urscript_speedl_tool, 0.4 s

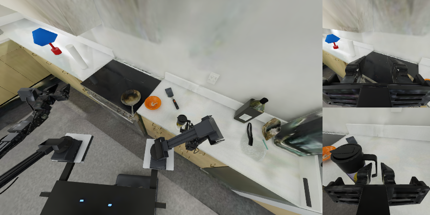R 232 819 332, 21 32 92, 97 4 -24, 28. L -599 485 445, 1 2 100, 100 -1 -1, 66. Camera 938, 0 86 51, 100 0 0

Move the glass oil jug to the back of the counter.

speedl(in_tool([0.001, 0.001, 0.002, 0.02, 0.00, 0.00]), a=5) # right
rq_move(255) # right
speedl(in_tool([0.000, 0.000, 0.000, 0.00, 0.00, 0.00]), a=5) # left
rq_move(0) # left
